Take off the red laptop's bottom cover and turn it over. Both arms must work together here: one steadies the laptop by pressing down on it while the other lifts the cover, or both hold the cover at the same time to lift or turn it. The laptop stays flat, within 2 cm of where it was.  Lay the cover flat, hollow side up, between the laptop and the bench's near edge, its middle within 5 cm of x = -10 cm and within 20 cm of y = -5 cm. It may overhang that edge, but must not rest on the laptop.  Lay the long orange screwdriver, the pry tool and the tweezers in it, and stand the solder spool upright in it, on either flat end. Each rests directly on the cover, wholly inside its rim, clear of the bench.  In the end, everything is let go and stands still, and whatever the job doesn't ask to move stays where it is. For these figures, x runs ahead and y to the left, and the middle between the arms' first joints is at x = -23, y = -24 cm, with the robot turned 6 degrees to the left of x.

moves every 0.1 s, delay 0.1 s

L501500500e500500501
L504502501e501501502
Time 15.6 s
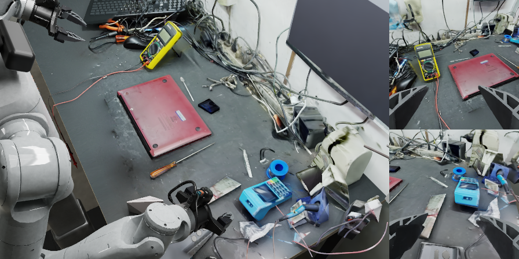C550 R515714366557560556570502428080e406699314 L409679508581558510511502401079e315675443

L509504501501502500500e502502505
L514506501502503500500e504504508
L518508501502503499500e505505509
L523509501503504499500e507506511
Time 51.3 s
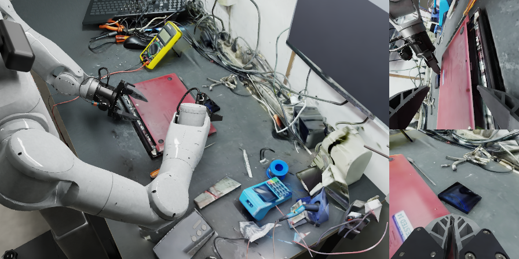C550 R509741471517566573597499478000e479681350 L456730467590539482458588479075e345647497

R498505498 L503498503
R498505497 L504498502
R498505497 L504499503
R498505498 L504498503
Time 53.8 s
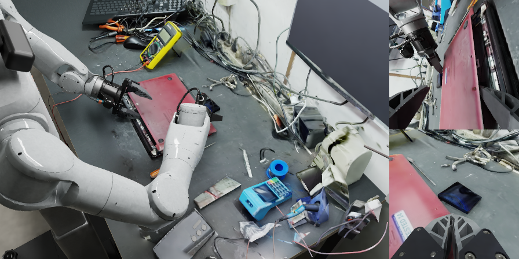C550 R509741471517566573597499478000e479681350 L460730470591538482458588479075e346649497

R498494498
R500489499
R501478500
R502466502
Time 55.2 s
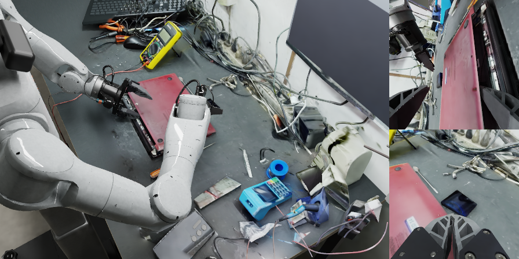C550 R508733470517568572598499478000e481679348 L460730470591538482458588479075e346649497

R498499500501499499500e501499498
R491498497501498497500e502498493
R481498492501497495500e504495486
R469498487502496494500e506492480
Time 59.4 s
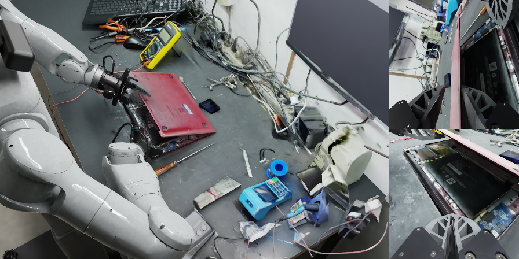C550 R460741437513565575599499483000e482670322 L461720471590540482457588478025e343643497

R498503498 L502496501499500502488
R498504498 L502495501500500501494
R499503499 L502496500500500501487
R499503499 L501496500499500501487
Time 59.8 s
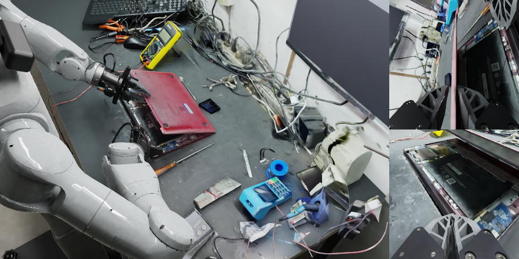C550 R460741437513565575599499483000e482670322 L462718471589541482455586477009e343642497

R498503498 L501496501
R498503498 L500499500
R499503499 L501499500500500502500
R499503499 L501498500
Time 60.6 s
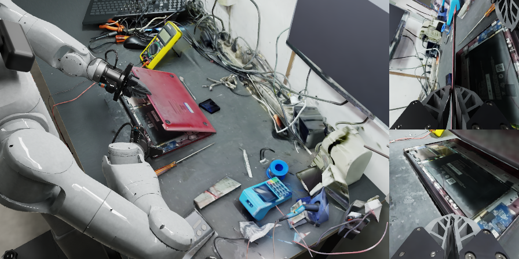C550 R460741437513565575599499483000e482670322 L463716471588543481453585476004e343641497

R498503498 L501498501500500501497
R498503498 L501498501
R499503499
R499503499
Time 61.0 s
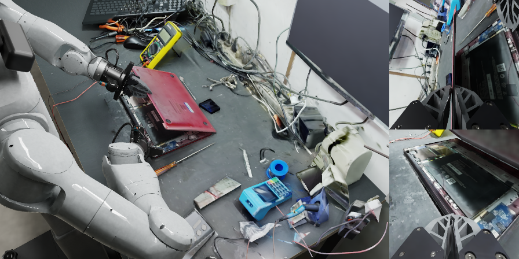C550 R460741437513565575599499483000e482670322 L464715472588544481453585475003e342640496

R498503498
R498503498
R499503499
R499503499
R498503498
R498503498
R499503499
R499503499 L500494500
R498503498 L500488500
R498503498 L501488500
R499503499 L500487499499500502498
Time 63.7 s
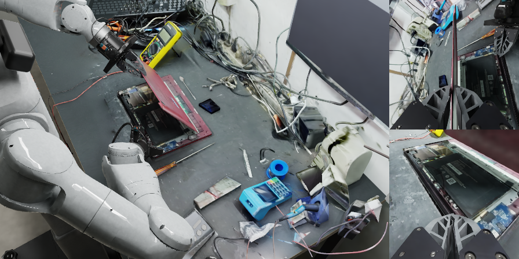C550 R460741437513565575599499483000e482669321 L460694472570566472429559463003e338632494

R495486495 L499482504493500511498
R502478494500494500515 L501479505493500511498
R511475494501491499515 L500481506494500512498
R517480496501493498525 L502488504496500506498
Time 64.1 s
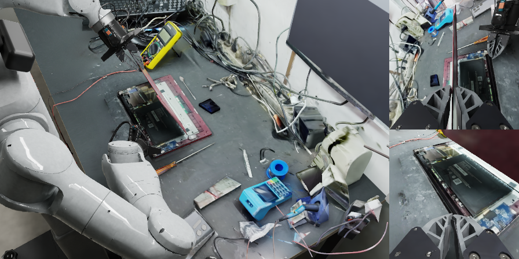C550 R458736434506567574599502490009e483666318 L458688472556575465419541458003e342635496

R513486498501495498516 L505493502
R510489499501497499508
R508490499501497499500
R507490499501497499500
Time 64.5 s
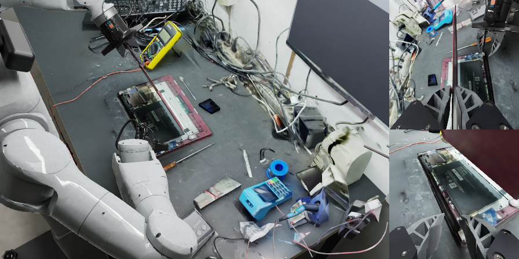C550 R462732432501567575600501497029e484660314 L459686473554576464418538457003e344638497

R507491499501497499500
R506492500
R506493500500498499515
R504493500500498499515
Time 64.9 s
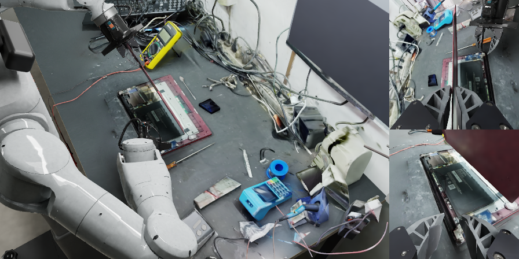C550 R463730431498567575600501501032e484657312 L459686473554576463418538457003e344638497

R506493500501498499508
R504494500
R506494500501499499500
R505495500
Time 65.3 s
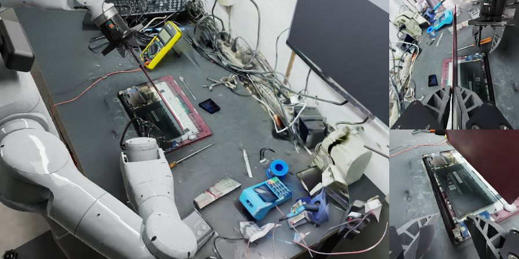C550 R464728430496567574600501504044e484656311 L459686473554576463418538457003e344638497

R506495501501499499500
R505495501
R506495501500499499500
R505495501
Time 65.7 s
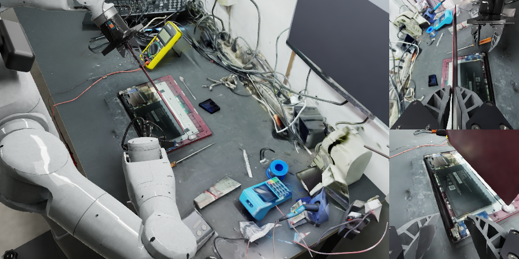C550 R465727430495567574600501506044e484655310 L459686473554576463418538457003e344638497

R505495500501499499500
R504495500
R505495500501499499500
R504495500
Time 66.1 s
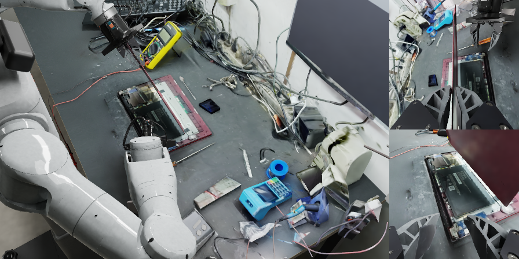C550 R465726430493567574600501508044e484654310 L459686473554576463418538457003e344638497

R506495500500499499500
R505495501
R505496501
R503498501
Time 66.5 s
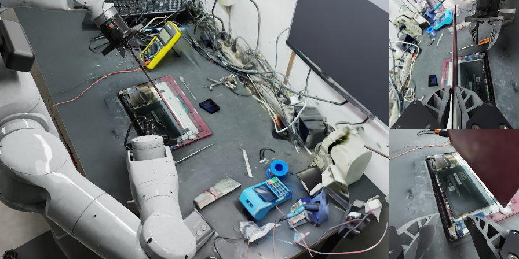C550 R466725429492567574600501510044e484653309 L459686473554576463418538457003e344638497

R502498501
R502498501
R502498501
R502498501
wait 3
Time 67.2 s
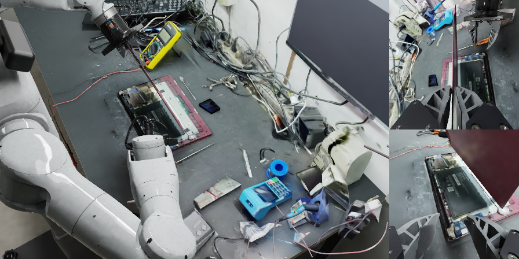C550 R467725430493567574600500510044e484653309 L459686473554576463418538457003e344638497

hold
R500499501e500500500
R500498504501501501500e501500502
R500495508502504503500e503499505
R502494511502506505500e504498508
R502493513502508506500e506498510
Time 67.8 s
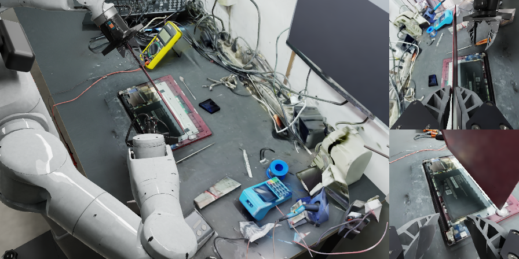C550 R467723432494565576600503505044e484652311 L459686473554576463418538457003e344638497

R504492514502510506500e507497512
R504493514501511507500e507497514
R505495513500512507500e508496516
R506497511498514507500e508495517
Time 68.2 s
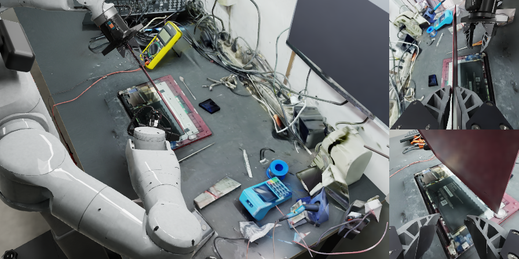C550 R470721437500563577598514489044e487651315 L459686473554576463418538457003e344638497

R507500507496515508500e508493518
R507503504494515508500e508492519
R508507498492516507500e508491519
R507510494491516507500e507490519
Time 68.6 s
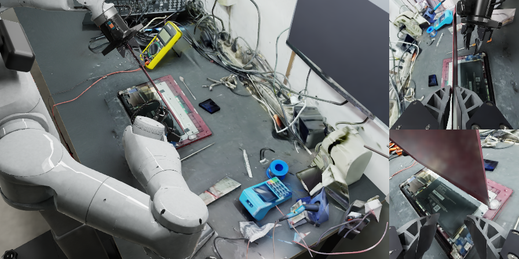C550 R473722438510570571590524464044e490648322 L459686473554576463418538457003e344638497

R505513488488516506500e507489520
R505513483486515505500e506488520
R503513480486514504500e505488518
R503513476485514503500e504488517
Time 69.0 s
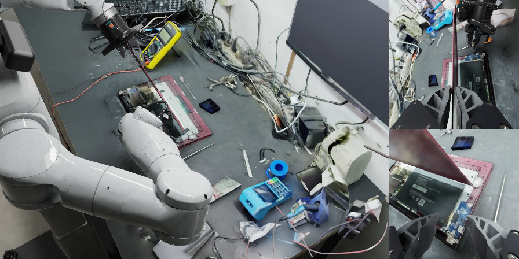C550 R476727432518583553576523439044e493644330 L459686473554576463418538457003e344638497

R500512473485513503500e503488516
R499509472485512502500e503489514
R499507472486510502500e502490513
R498505476488508502500e501490511
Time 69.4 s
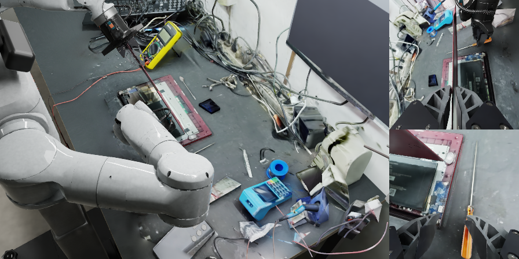C550 R475732420521593529561511422044e494640336 L459686473554576463418538457003e344638497

R499503479490506500500e501492509
R499501484492504500500e501495507
R498501490495502501500e500497504
R499500497e500499503
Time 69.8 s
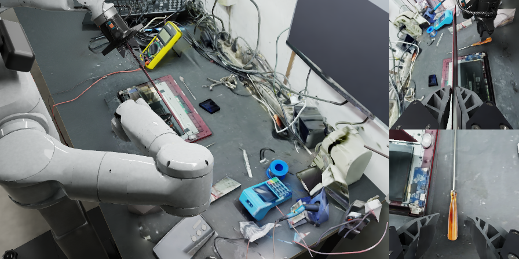C550 R475733412521597515554501416044e495637339 L459686473554576463418538457003e344638497

hold
hold
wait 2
R501515502
R503530505500499499500
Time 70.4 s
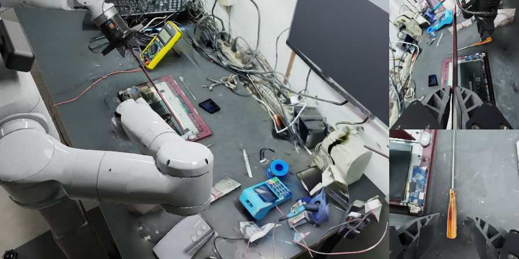C550 R475734412522597514554500416044e495637340 L459686473554575463418538457003e344638497

R500524501
R498516499
R500514502
R500510500499500501460
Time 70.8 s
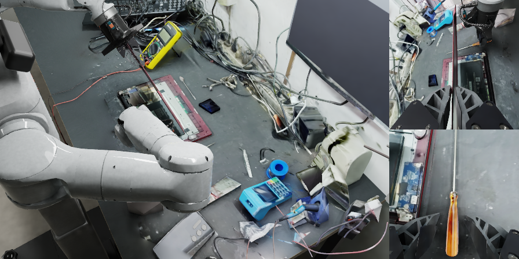C550 R476742413522596515555500417044e495641343 L459686473554575463418538457003e344638497

R499504499499500501460
R499501500500500500472
R498501500500500500483
R498501500500500500483
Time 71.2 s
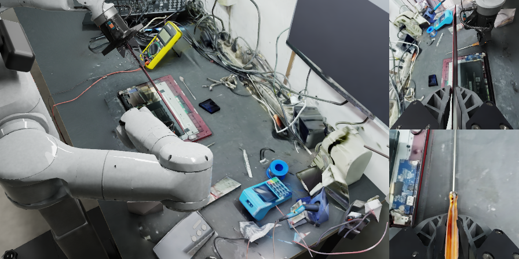C550 R476743413522597514555499416018e495642344 L459686473554575463418538457003e344638497

R499501500500500500483
R499488499
R500475498
R506460494
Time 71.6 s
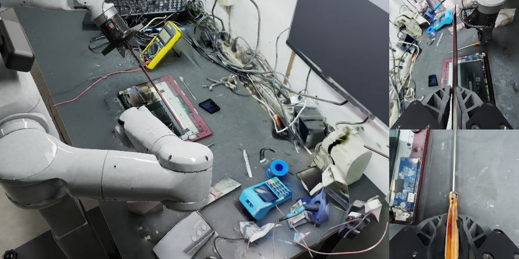C550 R475741412521597513555499416018e495640343 L459686473554575463418538457003e344638497

R510452489
R509469494
R505488501
R501498500
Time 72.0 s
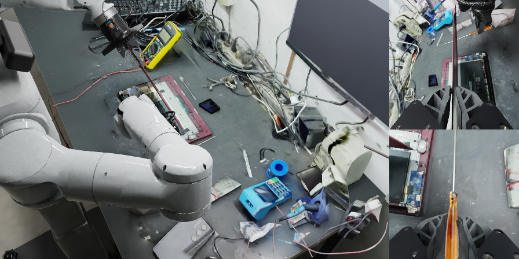C550 R478728409522597513555499416018e494633335 L459686473554575463418538457003e344638497

R501498500
R501498500
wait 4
L494498500497500506506
L488495499494500512500
L493493501496499509500
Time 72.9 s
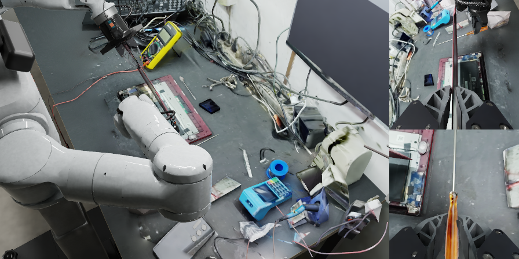C550 R478728409522597514555499416018e494633335 L457686473549578461416531456003e346639498

L493493501495499509500
L488495499494500512500
L492495500495500509500
L492497499495500508500
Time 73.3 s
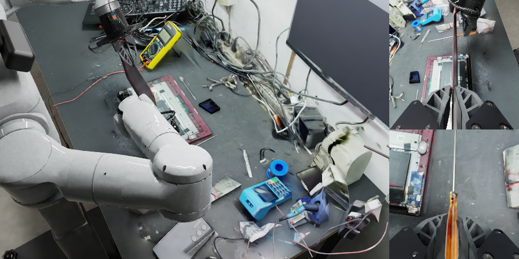C550 R478728409522597514555499416018e494633335 L453684472536581455412514454003e350642500

L488499498495499510500
L487500497495499510500
L487502496495500510500
L486503496495500510500
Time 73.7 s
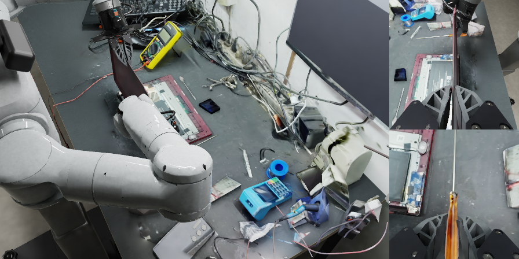C550 R478728409522597514555499416018e494633335 L448683471525582449411498454003e353643501

L486503496495500509500
L489503497496500507500
L490505497496500508500
L488506496495500510500
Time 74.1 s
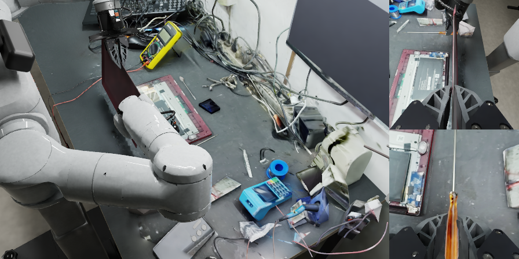C550 R478728409522597514555499416018e494633335 L443684469515581443412485455003e355643501

L486506497495499510500
L488504498496499508500
L489506498496500508500
L488508497496500509500
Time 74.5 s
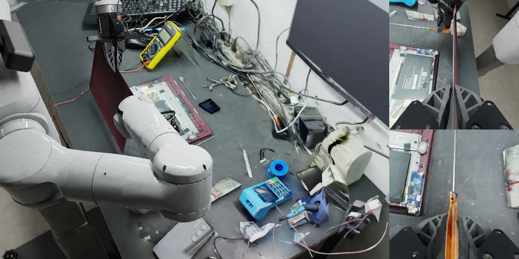C550 R478728409522597514555499416018e494633335 L438686468505578438415471456003e356637502

L487509497496500510500
L490508497496500508500
L491508498496500508500
L489510496496500509500
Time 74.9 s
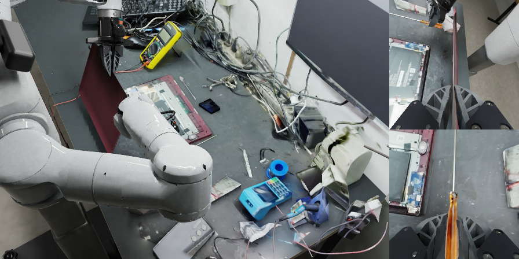C550 R478728409522597514555499416018e494633335 L434689466496574433419458458003e358632502

L488511497496500509500
L490509496496500508500
L491510497497500506500
L490511497498500504500
